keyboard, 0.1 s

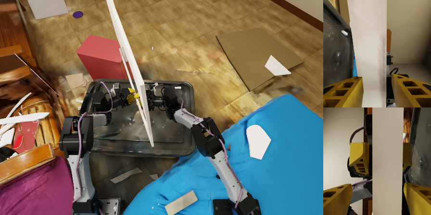R -137 752 448, -100 0 8, 0 100 0, 66. L -163 757 492, 87 2 49, 1 -100 2, 35. Camera 878, -1 88 47, 100 1 0

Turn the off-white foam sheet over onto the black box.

R> a1 s1 x6 L> x25
